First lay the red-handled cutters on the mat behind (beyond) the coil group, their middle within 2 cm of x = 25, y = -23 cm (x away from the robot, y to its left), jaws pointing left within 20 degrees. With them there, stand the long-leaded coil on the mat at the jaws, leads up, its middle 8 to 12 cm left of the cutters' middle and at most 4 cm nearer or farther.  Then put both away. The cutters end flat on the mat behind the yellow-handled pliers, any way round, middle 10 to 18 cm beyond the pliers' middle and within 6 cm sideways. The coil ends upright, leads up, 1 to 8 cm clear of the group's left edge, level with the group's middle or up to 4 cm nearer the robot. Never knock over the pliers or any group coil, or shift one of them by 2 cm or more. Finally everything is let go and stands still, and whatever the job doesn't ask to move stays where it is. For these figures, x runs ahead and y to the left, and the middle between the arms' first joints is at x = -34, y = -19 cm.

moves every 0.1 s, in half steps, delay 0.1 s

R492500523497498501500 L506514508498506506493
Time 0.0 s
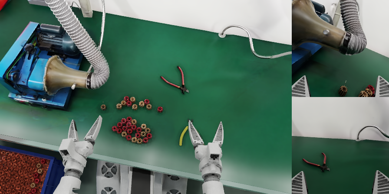C569 R560782324505535594600499495119e529746165 L432784331509535593594467503119e431743167

R487500546494496500500 L510526516496514511493
R480494567494496500500 L514536521493520515483e417546534
R479490575494494500500 L517536525494522517487e406548541
R479486575494494500500 L521534526494522517495
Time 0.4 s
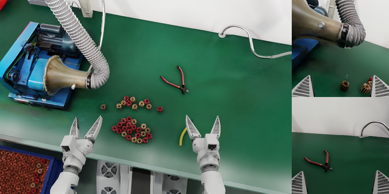C569 R556784334502542591600500498119e533762178 L434791334517540590597476493098e422750172

R479484577494494500500 L516536527494520517488
R476486578494492500500 L516536527494522517487
R478488579492492499500 L515536526494522517494
R476492578498492499500 L512536527494522519487
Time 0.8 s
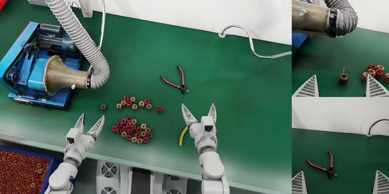C569 R552784348498548588600500502119e539779203 L438799338525547585597486480085e409757181

R486488548494496498500 L507520517496512511487
R485494546487494500500e677502628 L506520519496512511494
R489500558480494497500e699486663 L510532520495518515500
R492502580472492495500e699470705 L511532523495518515491
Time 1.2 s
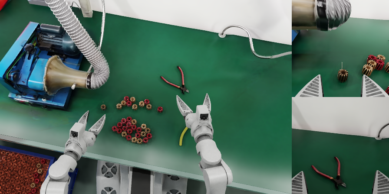C569 R546784357493548587600501507119e551782220 L440805342529552580595494470071e400762191

R498500594466490493500e785402707 L510530520496516513491
R509494606463490492500e830330713 L510528520496516513500e453504554
R527510608451490488494e800294732 L504516512497510509500
R570530612441498482494e735282745 L503502505
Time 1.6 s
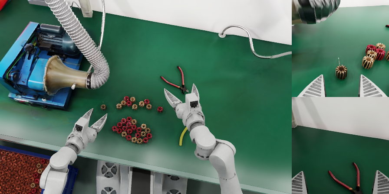C569 R528783367478553582597504524116e574775240 L441810345532557575592501461062e393763200

R615524593449512481500e674304686
R641496576468522481500e624340615
R615468566488518485500e569390565
R542480556486500491500
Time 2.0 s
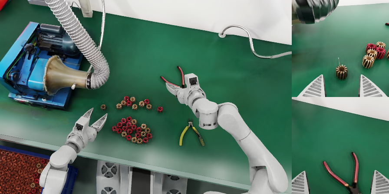C569 R541788378486573567598500520113e595753266 L441810345532558575592501461062e391763201

R496504551475486494500
R493498552473482493500e463434616
R492496544473482493500e462422609
R500492538474484489500
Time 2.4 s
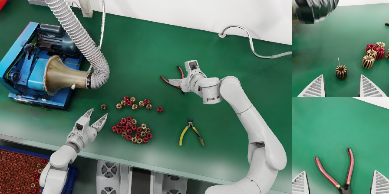C569 R540795384484587547595501531113e591740283 L441810345532558575592501461062e391763201

R493500527474482489500
R488510517472480489500
R504498527475484487500e459362573
R504484533481486487500
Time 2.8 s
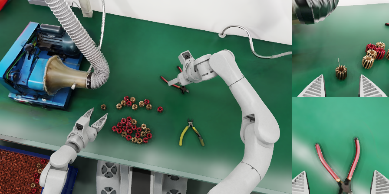C569 R540804384487596523590502543113e581724299 L441810345532558575592501460062e391763201

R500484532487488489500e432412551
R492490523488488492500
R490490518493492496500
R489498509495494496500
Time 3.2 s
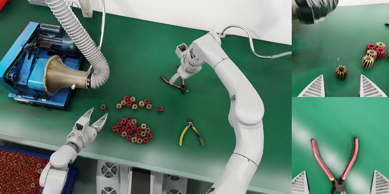C569 R540804387491599512587502550113e570711308 L441810345532558575592501460062e391763201

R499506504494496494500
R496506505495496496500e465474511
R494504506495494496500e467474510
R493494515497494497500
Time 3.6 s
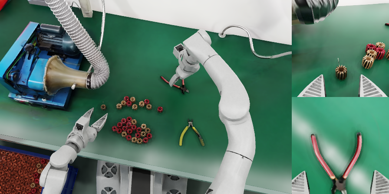C569 R541807386494600506585502552113e563708310 L441810345532558575592501460062e391763201

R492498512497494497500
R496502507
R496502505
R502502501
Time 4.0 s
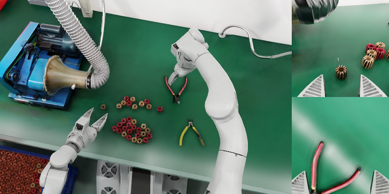C569 R539807387495600504584502554113e558707312 L441810345532558575592501460062e391763201

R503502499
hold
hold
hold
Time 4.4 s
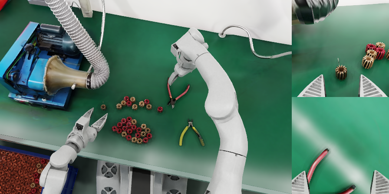C569 R540807387496600504584501554113e558707311 L441810345532558575592501460062e391763201

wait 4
R497502489497492497500
R494500479495486496500
R494496487499488497500
R498492493501488498500
R499492491500488500500
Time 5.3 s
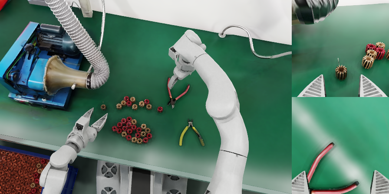C569 R538808383497600501579501561113e559706311 L441810345532558575592501460062e391763201

R498492493498488499500e509470499
R502494494499488497500e503468499
R489484503503488499500
R491490497501488498500
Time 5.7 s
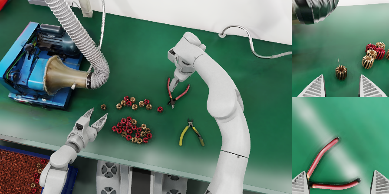C569 R538808380498600499574502568113e561702311 L441810345532558575592501460062e391763201

R497494495501490498500
R500494500500466500500
R503494505502442501500
R496490505502424501500
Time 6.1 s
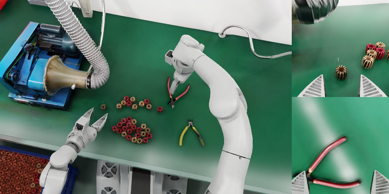C569 R538809379500600498556502583113e564698310 L441810345532558575592501460062e391763201

R494490504502416501500
R492490504501412503500
R495490503499412502500
R497490503499412502500
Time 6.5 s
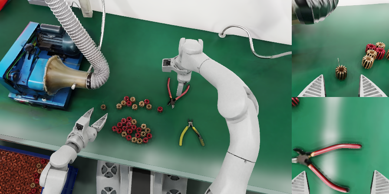C569 R538808380500600499496501600113e570693308 L441810345532558575592501460062e391763201

R497492501499414502500
R500494500500414500500
R502496501500414500500
R501500496500420500500e501532503
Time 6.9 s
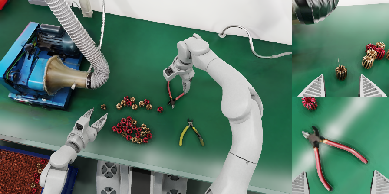C569 R537807380501600500438501578113e572694307 L441810345532558575592501460062e391763201

R502502494498428499500e494536506
R502504494497446501500
R499504497500458500500
R498502499500468500500
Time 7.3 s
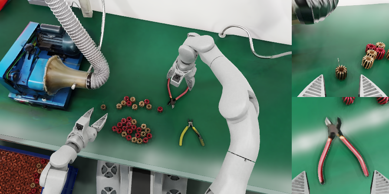C569 R537807380501600500411501546113e570699308 L441810345532558575592501460062e391763201

R496498499498476499500
R497500501500488500500
hold
hold
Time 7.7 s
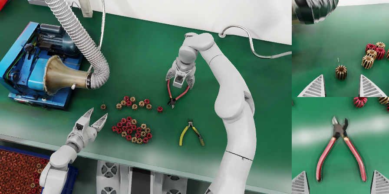C569 R536808379501600499407501537113e569701309 L441810345532558575592501460062e391763201

R503498503
R503498503
hold
hold
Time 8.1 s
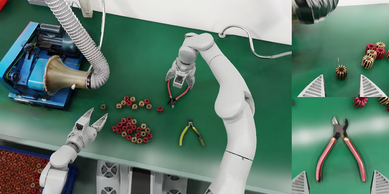C569 R537808379501600500407501537113e570700308 L441810345532558575592501460062e391764202

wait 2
R496502488 L504506508
R490506473 L509512518
R488514460 L508518526
R486520453 L508522532
R490530465 L504520531502498501495
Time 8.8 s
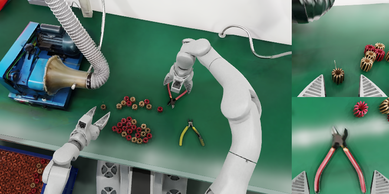C569 R533811372501600499407501536113e573697307 L445813349533558575592500460062e392766206

R496538482 L503516530502498501495
R501536490 L503514524502500501492
R505534491 L499510521501500503495
R504524495 L497508514
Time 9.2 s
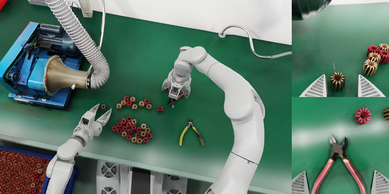C569 R532816370500600500407500536113e574696306 L447816354533557575592500460052e392768210

R505518497 L496506511
R505512497498500499495 L496506507500498500495
R503508497498500499495 L494504504500498500495
R502506494498500499490 L493502502499498502490
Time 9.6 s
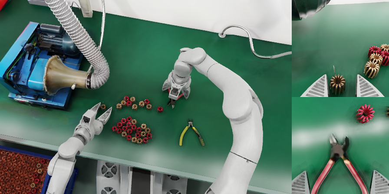C569 R533818370501600500407501537107e574698307 L447817355533557575592500460047e392769212

R502504494498500499490 L495502503501500503490
R502504494498500499490 L497500501502500501490
R500504494498500499490 L496502501500500500490
R499504496500500500490 L497504497497500501490
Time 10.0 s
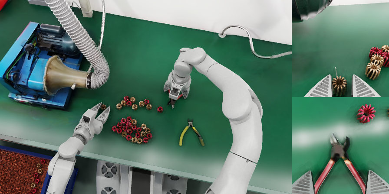C569 R533819370501600500407501536090e574698307 L447816355533557576592500460030e392769212

R501502496500500500490 L496502499500500500490
R502500501500502500490 L499498502502500501490
R503498503501502498490 L498500499500500500495
R501500503501500498490 L500502500500500500495
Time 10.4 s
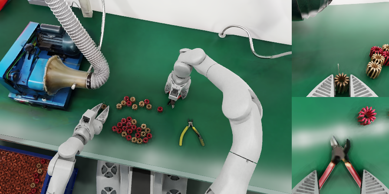C569 R532819369501600499407501537073e574698307 L446817355532557576592501460026e392769212

R502500501500500500490 L500500500500500500495
R502500501500500500490e507506498 L500500500500500500505
R502500501500500500490
R498502499500500500490
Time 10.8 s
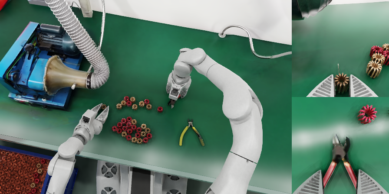C569 R533819370501600499407501537057e574699307 L446817355532557576592501460026e392769212

R498502499500500500490
R498500499500500500490
R498500499500500500490
R498500499500500500490
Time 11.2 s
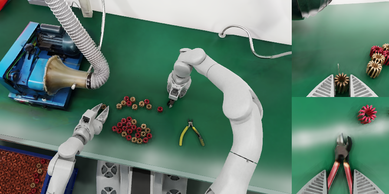C569 R533819370501600499407501537045e574699307 L446817355532557576592501460026e392769212

R498500499500500500495
R498500499500500500495
R498478499500500500495 L500478500
R498456499500500500505 L500456500
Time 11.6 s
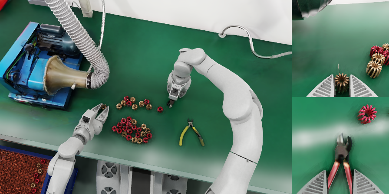C569 R533818369502600499407502537044e574697306 L446816355532558575592501460026e392769212

R497434503 L503436503
R494424504 L505428504
R494450504 L505452504
R494478504 L505480504
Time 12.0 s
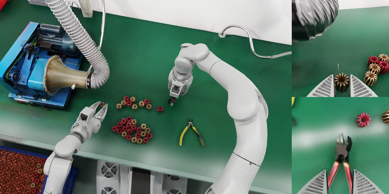C569 R533808369502600499407502537044e575693305 L446805355532557576592501461026e392770215

R495492503 L504494501
R495492503 L504494501
R495492503 L504496501
R497494501 L504496501
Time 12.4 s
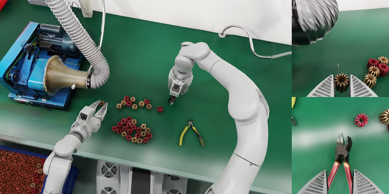C569 R533807369502600499407502537044e576692305 L446805355532557575592501461026e393770215

R497496501 L502496501
hold
hold
hold
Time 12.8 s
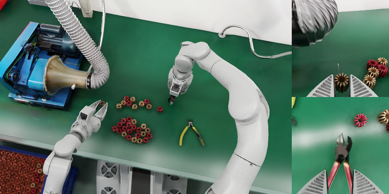C569 R533807369501600499407502537044e575692305 L446804355532557576592501460026e393770216

hold
R495500503500510500500
R490500505500522500500
R482500511500530500500
R475498513500534500500
R470502513501536498500 L513500511
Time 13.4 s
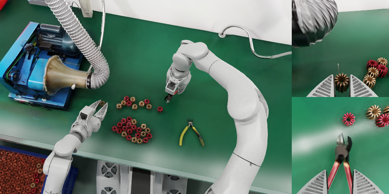C569 R529806371500600499416501555044e574692306 L446804355532557576592501460026e393771217

R470506513501538498500 L525500521
R466506514501538498500 L535500535
R464508513501538498500 L542500546
R464508513501536498500 L543498554e517520575
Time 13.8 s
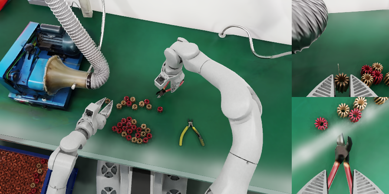C569 R521805375500600499434501575044e569692308 L455805360534557575591499459026e395774225

R466508514499536497500 L542498556e519518576
R479506508498522499500 L526498536
R479508508500522500500 L527496539
R471508511500532500500e461506510 L539502547
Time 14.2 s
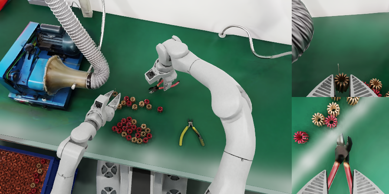C569 R516805377500600499451501587044e563694310 L463805368533557575591500459026e399777236

R480508508501522498500e466502508 L523498537
R484508511501522496500 L515496537
R477506513499532497500 L524502542
R470516513499536497500 L521500539e508498547
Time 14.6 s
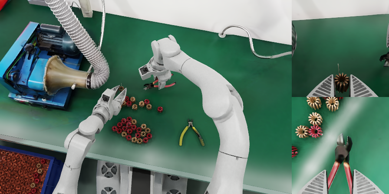C569 R510805380500600499469501595044e556696311 L470804375533557575591500459026e403779245

R472526510499538497500 L513498532e499494535
R475536504498538499500 L504500518
R480540502500534500500 L499500508
R491530501501520498500 L497502503
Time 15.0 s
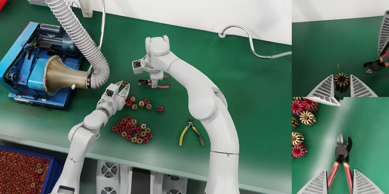C569 R505810382499600499495501600044e548702313 L472804379533557575592500460026e404779250

R499526497499506497500
R501528498
R503528497
R505524497 Le485492506
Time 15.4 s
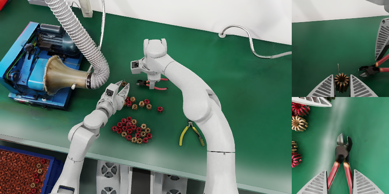C569 R503814382499600499498501600044e545706313 L471804379532557576592500460026e404778251

R506520500 Le483492507
R506520500 L495500503
R508520501
R508518501
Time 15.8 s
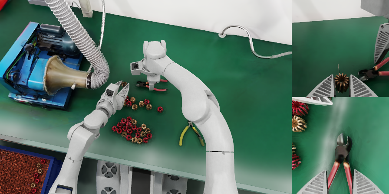C569 R503816382499600498498502600044e544708312 L471804379532557576592501460026e402778251

R508518501
R508514501 Le484492505
R508510501 Le485492506
R508508503 L497500501
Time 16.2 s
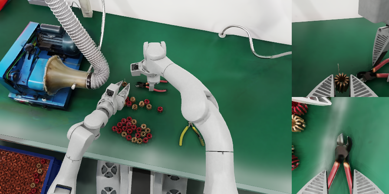C569 R503818382499600498498502600044e544709312 L471804379532557576592501460026e401777251

R508506501
R506504500
R504502499
R504500501
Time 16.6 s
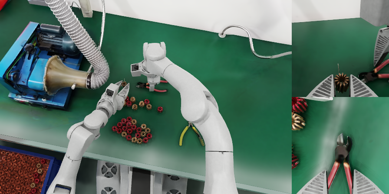C569 R504819382500600499497501600044e544709312 L471804379532557576592501461026e401777252

hold
hold
hold
R502500501500502500527
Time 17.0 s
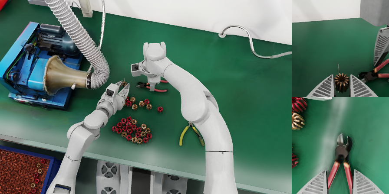C569 R504819382500600499498501600044e544709312 L472804379532557576592501460026e401777252

R500500500500502500527
R500500500500500500517
hold
R498482499 L503500505e487492513
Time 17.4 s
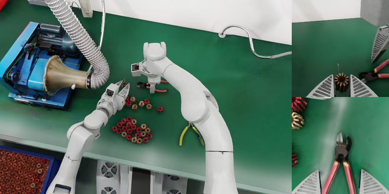C569 R504819382500600499498501600070e545708312 L472804379532557576592501460026e400776252

R500466500 L507500511e487490519
R520452503 L507500523
R539446502 L516500528
R548456501 L522510535
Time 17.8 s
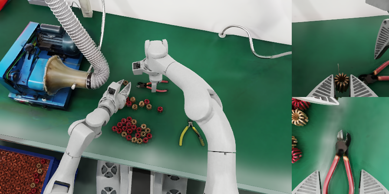C569 R508811382501600499497501600070e548704312 L475805382533557575592500460026e400775256

R544468502 L522516537
R523482501 L508510526e494488525
R506490500 L503514516e484488516
L500524513
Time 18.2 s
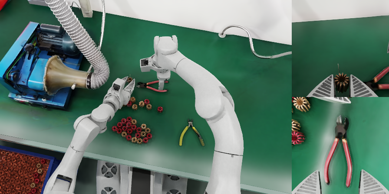C569 R514808382501600499498501600070e553699312 L478808387533557575592500460026e400774260

L501528509
L499522508
L498512506
L497510501
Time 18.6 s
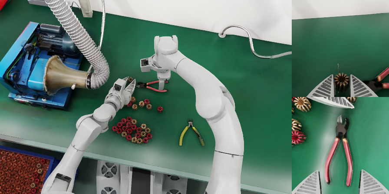C569 R514807382500600499498501600070e554699312 L479813388532557575592500460026e399774261

L497510501
L498514499
Re496488499 L499516497e489494501
Re496488499 L499516497e489494501
